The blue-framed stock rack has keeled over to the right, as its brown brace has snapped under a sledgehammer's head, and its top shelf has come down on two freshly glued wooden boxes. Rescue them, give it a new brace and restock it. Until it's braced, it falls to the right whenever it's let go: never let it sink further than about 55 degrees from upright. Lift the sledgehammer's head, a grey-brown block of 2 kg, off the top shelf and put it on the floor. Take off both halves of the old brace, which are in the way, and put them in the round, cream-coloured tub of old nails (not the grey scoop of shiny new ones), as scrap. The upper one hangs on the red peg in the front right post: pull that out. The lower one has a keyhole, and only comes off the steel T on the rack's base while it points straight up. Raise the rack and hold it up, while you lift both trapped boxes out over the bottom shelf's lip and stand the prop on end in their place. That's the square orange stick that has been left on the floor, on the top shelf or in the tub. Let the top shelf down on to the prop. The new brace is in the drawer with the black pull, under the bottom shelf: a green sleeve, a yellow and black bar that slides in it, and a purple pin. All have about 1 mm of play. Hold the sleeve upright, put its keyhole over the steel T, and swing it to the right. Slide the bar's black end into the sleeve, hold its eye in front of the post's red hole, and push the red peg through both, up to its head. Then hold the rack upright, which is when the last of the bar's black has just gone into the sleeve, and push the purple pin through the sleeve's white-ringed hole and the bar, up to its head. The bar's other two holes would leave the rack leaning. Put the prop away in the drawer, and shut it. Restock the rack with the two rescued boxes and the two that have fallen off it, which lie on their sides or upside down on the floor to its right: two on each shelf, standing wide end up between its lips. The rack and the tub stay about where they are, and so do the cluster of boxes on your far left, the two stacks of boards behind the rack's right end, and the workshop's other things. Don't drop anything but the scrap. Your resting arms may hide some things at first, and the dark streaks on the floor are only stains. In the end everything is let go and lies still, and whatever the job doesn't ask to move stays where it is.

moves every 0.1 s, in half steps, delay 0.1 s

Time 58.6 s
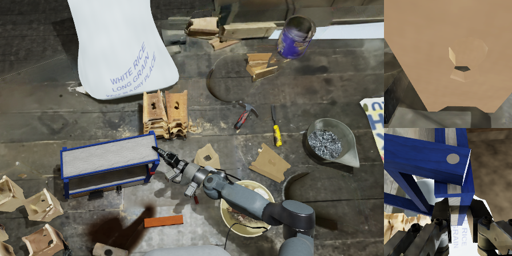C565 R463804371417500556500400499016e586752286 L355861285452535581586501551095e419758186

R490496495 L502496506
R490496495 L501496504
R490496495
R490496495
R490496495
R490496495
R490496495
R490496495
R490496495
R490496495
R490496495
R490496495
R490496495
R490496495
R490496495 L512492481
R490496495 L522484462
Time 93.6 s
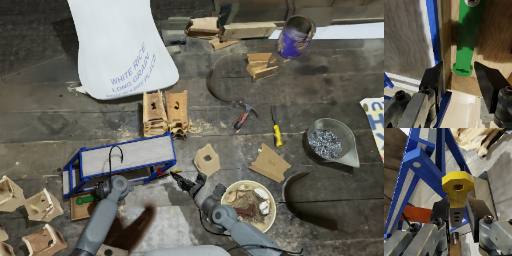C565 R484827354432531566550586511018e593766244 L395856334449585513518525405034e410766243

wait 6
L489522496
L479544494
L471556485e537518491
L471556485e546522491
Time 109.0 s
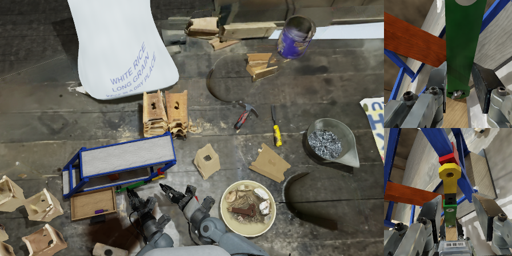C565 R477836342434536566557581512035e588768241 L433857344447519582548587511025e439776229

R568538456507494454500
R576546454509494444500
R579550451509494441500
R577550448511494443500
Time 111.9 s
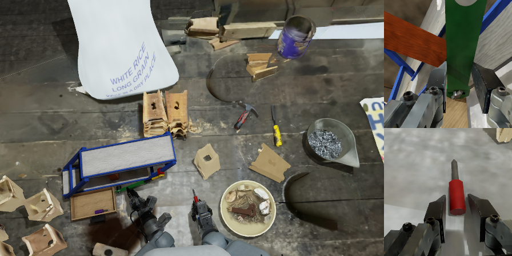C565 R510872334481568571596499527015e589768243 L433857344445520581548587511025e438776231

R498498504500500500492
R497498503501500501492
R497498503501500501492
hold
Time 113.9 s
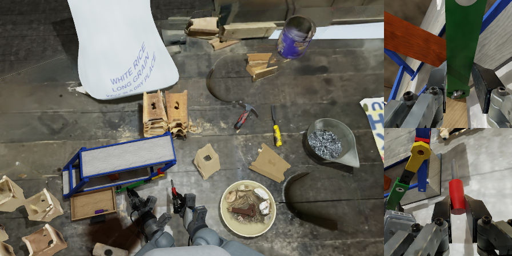C565 R482837335457553573587546518016e589769235 L433857344445520581548587511025e438776231

R460480479499506523490
R473488481499504517490
R491498490498502507490
R499502496
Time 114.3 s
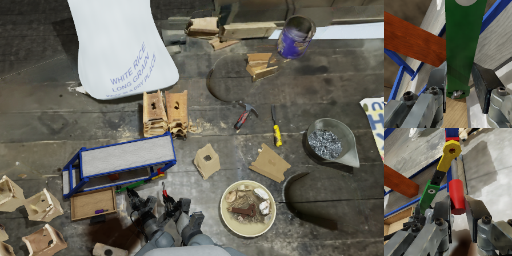C565 R476834331452548574581556516016e586770232 L433857344445520581548587511025e438776231

hold
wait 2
R498502513
R494500524
R495500528501500501490
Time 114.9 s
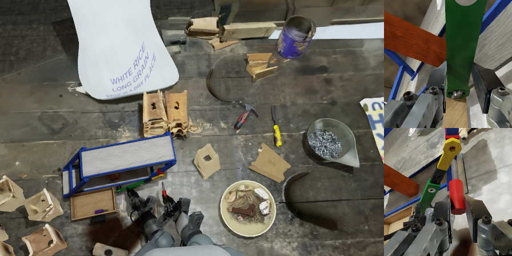C565 R475834333453549573581556515016e585770232 L433857344445520581548587511025e438776231

R496500522
R497504518
R498500515
R498500513
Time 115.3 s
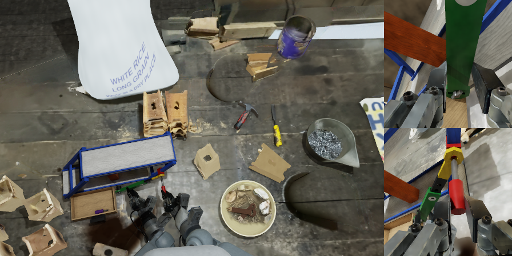C565 R475834337452548574581556516016e584771235 L433857344445520581548587511025e438776231

R498500513
R498500513
R499502511
R499500511
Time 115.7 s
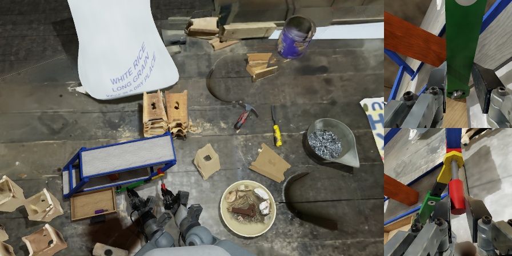C565 R474834339452548574581557516016e583771236 L433857344445520581548587511025e438776231

R499500514
R498500515
R497500518
R496500522
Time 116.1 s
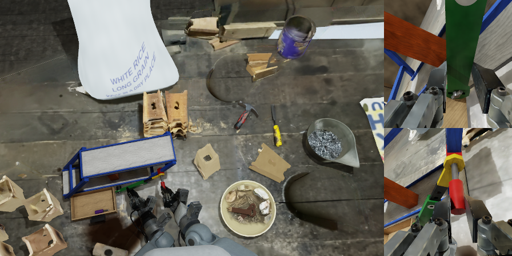C565 R474834342452548574581557516016e582771238 L433857344445520581548587511025e438776231

R495500528
R496500525e497500527
R496500522e498498525
R497502518
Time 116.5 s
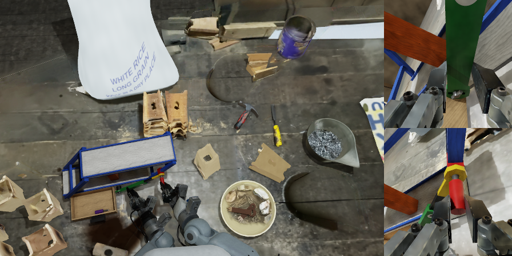C565 R473834347452548574581557516016e580772241 L433857344445520581548587511025e438776231

R498500515
R498500510
R500500506
R500500506
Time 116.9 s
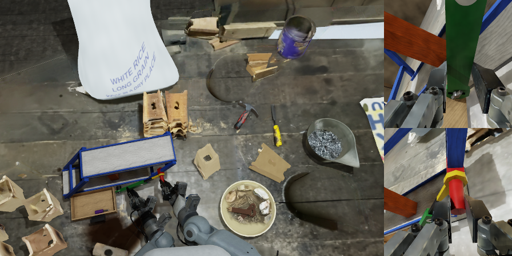C565 R473834348452548574581556516016e580772243 L433857344445520581548587511025e438776231

R501500504
R501500504
R501500504
R501500504
R501500504
R501500504
R501500504
R501500504
R501500504
R501500504
R501500504500500500519 L500500500500500500515
R501500504500500500519 L500500500500500500515
R501498504500500500516 L500500500500500500513
hold
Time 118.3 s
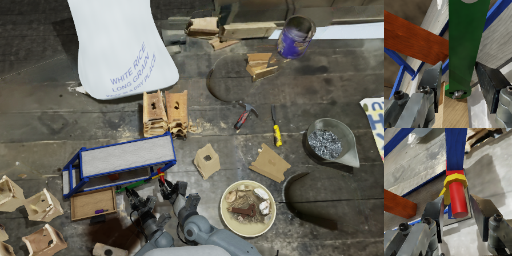C565 R473834349452548574581556516033e580771243 L432857344445520581548587511038e438776231

hold
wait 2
R510488484 L511492488490500498500
R520478466 L518484476480500496500
R528476456501498499500 L516476473476504491500
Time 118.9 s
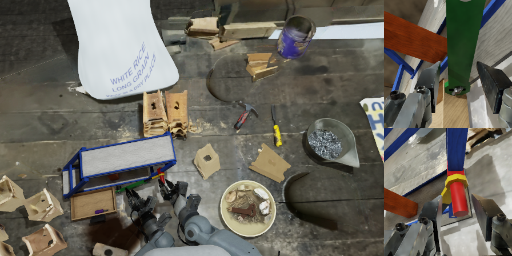C565 R475832346452548574581556516034e583771242 L434857341445527579548588503039e433775227

R527472458 L510474478477508489500
R527474473512496492500 L486482481471520483500e380462464
R525478486521492484500 L471490483467530478500e345440479
R534484496533486474500 L453486483463536479492
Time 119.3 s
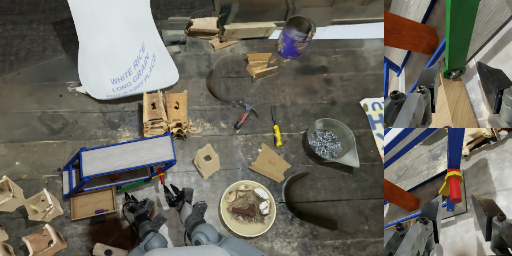C565 R480827341452545576584550523034e591767239 L430856335459551575556580477039e413766221

R541482504540482467500 L457490482459538475492
R543484510543482464500 L451488484459540475491
R542484514545482463500 L450484488460540476495
R539488514545480463500 L447488485460540476493
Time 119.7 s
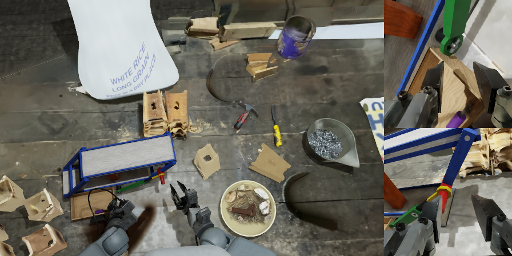C565 R488821342451531582587516546034e598763241 L420857329491579561556554438030e383745225

R537488515545480463500 L443492484458538476494
R534490518545482463500e521486511 L432498483457538479494
R530490519543482464500e516488512 L427498487457538479500
R530492524543482464500 L422502484457536479500
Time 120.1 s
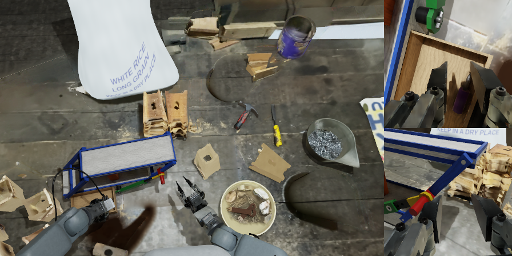C565 R493817345444515581576472558034e603760246 L409857321526593524537514408023e372730237

R528492529545482463500 L417500488459536480500
R520494528545482463500 L423502488461532483500
R515496529545482463500 L431502494465526485500
R509496535545482463500 L446504497475518490500
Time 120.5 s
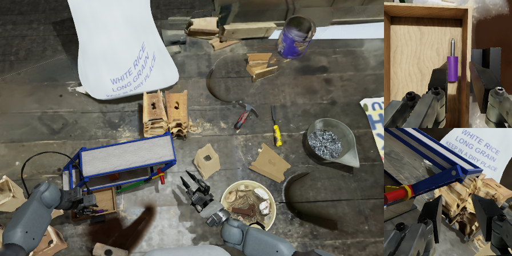C565 R495815349437506577559439553034e604758252 L399856317540591493515486402023e375733249

R508496539545482463500 L457504500483510493500
R505496541545482463500 L475502498492504497500
R500496543545482463500 L484502503
R496496544545482463500 L493500501
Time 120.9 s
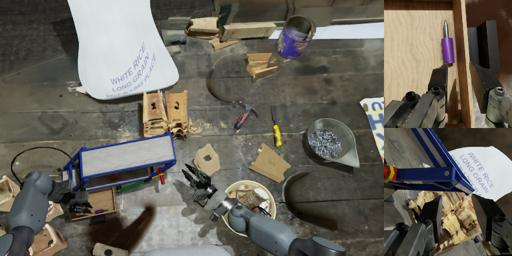C565 R495813356427500568532412534034e603756261 L394857316542589484510478403023e381736259

R492498545546482465500
R492498542542484469500e479496543
R493500541537486470500
R498500531527490479500
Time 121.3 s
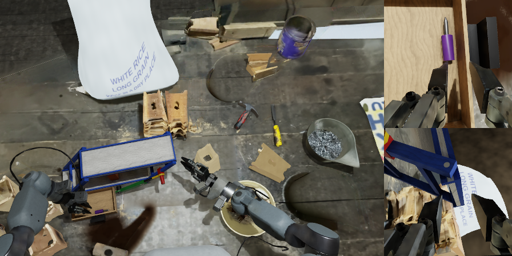C565 R492813363418499558506400507034e600754269 L394857316542589484510478403023e381736259

R499498523518494484500 Le494490505
R499504508509496492500 Le496490504
hold
R500504497
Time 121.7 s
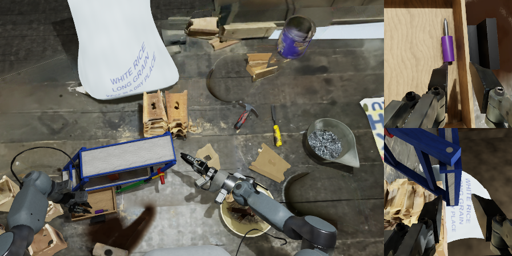C565 R492813367417499556500400499034e599753273 L394857316542589484509478403023e381735260

R497502497
R497502497
hold
hold
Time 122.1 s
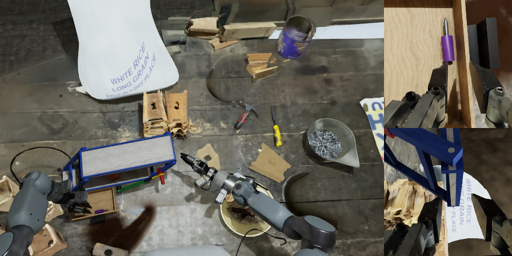C565 R492813366417499555500400499034e598753273 L394857316542589484510478403023e381736260

hold
R479500513 L508520503
R460500525 L518540505
R450498534 L525550507
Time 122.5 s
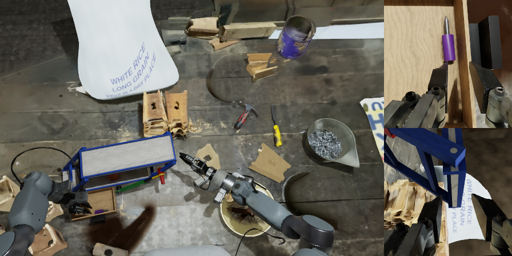C565 R488813368416499555501400499034e595754275 L395861317542589485510479403023e383737261

R457500536 L523548501
R467500529 L512540495
R476500524 L509532495
R489502515499502499472 L504518496499498501483
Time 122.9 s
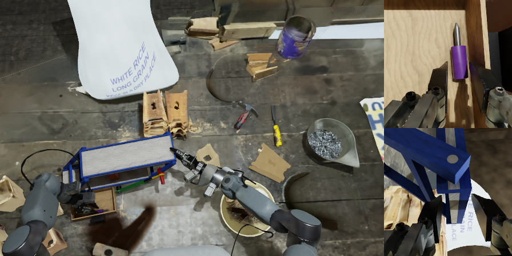C565 R480813374416499555500400499029e589756279 L399869319542589485510479403020e388742265

R499500508499502499472 L502508496499498501483
R504500504500502500482 L501504492499500501489
R503502503500502500491 L502504490499502499490
R504502504500502500491 L502504490499502499490
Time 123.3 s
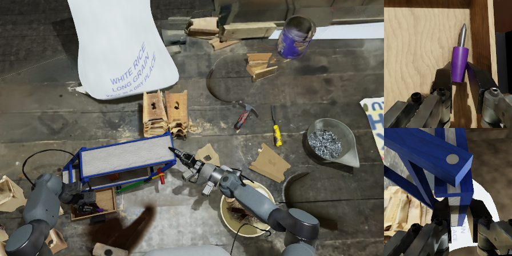C565 R479813374416500555500400499016e588756279 L399869319542589486511480403017e389742266

R504502504500502500491 L502502490
R503502503 L502502493
R503502503 L500502494
R503502503 L500502494
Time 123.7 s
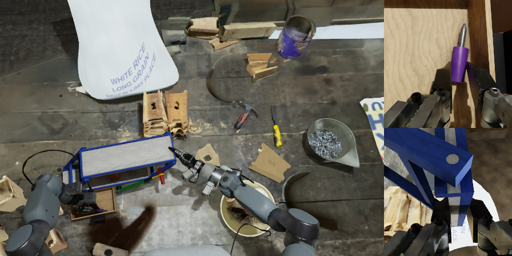C565 R479813374417499555500400499016e588756279 L399869318543589485510479403017e389742266

R503502503 L500502497
R503502503 L500502497
R503502503 L500502497
R503502503
R503502503
R503502503
R503502503
R503502503
R503502503
R503502503
R503502503 L495480497
R503502503 L490460495
R503502503 L489444502
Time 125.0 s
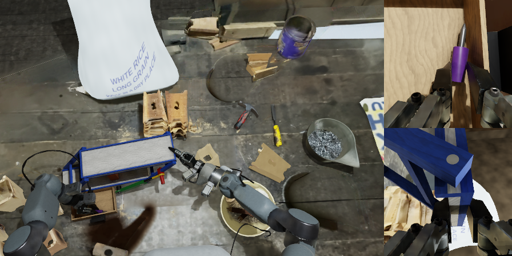C565 R479813374417499555500400499016e588756279 L397866317542590484511478403017e386740264

R503502503 L495442507
R503502503 L512454508502490496490
R503502503 L525466507502482496490
R490492501 L548472506503466492490
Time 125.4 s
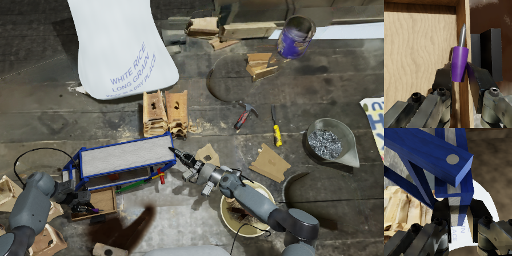C565 R479813374417499555500400499016e588756279 L398857317544589487518478404017e379735256

R476482497 L563472508505452488490
R459472493 L572472503504448486490
R446464487 L579472502504446486490
R440464486 L578472503504444486490
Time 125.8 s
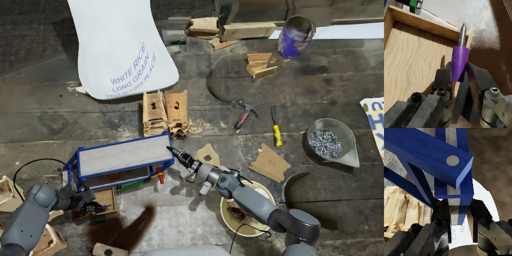C565 R475811374418501557499400499016e588756279 L411852320552585510553477418017e374732243

R439466485 L575472500502444485490
R436468482 L572472503504444486490
R437472483 L569472506502444487490
R437476483 L565472507502446485490
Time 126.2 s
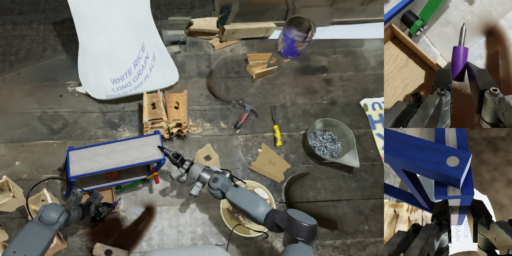C565 R466806372418500557500400499016e586757279 L424848322549580534581473448017e371729229

R439480482 L562472509504444486490
R439484482 L556476515504442486490
R439488482 L561474515504444483490
R440490481 L551474519504444486490e542550442
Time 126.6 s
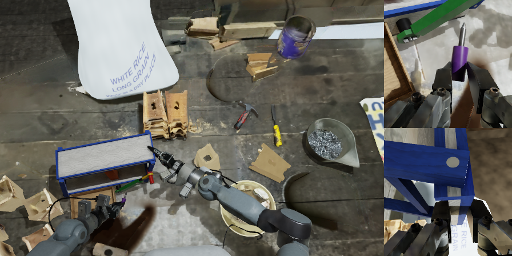C565 R455803370418499557500400499016e581758280 L434844325537575555593465485017e375733218

R444494482 L548474521504442486490e555564441
R454498484 L543474521505446485490
R464500486 L534476520504452486490
R471500488 L523482517502464490490
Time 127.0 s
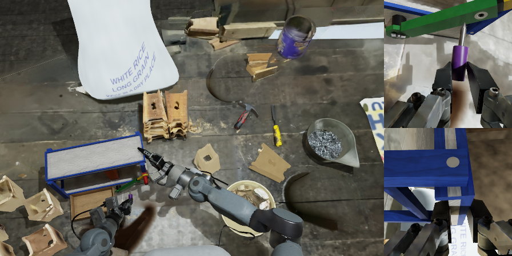C565 R447802369418499557500400499016e576760281 L442840329517572568587457524017e385744209

R471500488 L519484515503476495490
R481502490 L506490510503488497490
R491502492 L504492507
R495502494 L497496505
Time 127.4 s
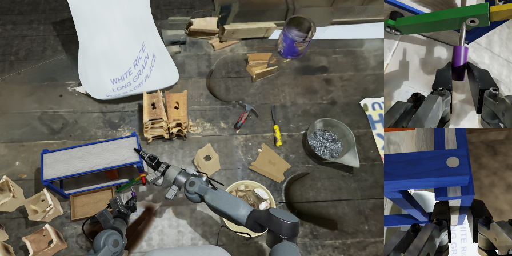C565 R445802368418499557500400499016e574760281 L443839330513571569584455530017e389749207

R495502494 L497496505
R495502494 L497496505
R495502494 L497496505
R495502494 L498496504
R495502494 L500496503
R495502494 L500498503
R495502494
R495502494
R495502494
R495502494
R491502492 L503500503489506496490
R488502492 L507498505479512492490
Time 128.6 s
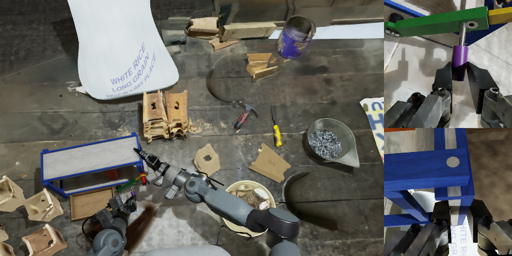C565 R445802368418499557500400499016e574760281 L444840330516573566584454530017e388748209

R491502492 L505488514476514491490
R493502493 L508490512472516490490
R493502493 L505492514482512492490
R493502493 L495494518489506496490
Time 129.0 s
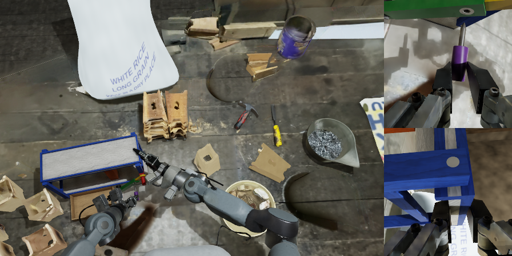C565 R444802368418499557500400499016e574760281 L445838332527581551583454530017e385748216

R493502493 L499502508493504498490
R495502494 L498498515
R495502494 L499502511
R495502494 L501502513
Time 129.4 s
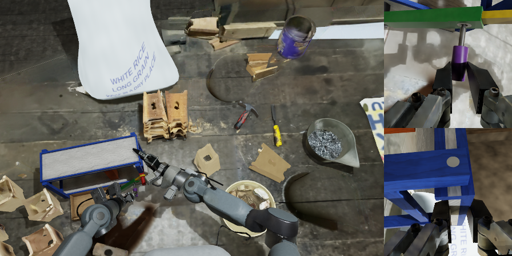C565 R444802368417499556500400499016e574760281 L445838334528583548584454530016e385748220

R498502494e502494509 L501502513e493494519
R498500494e504492510 L499502511e489492521
R499500496 L498500513
R499500496 L498500513
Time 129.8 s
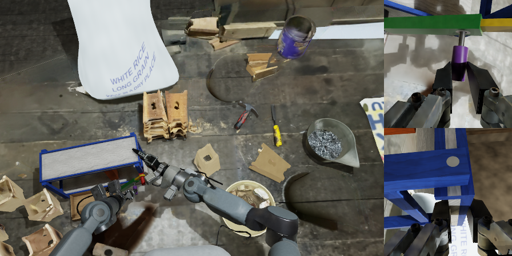C565 R443802368417500556500400499016e574759283 L444838337529583548584454530016e384748223

R499500496 L498500515
R499500496 L498500515
R499500496 L499500517
R499500496 L499500517e493494522
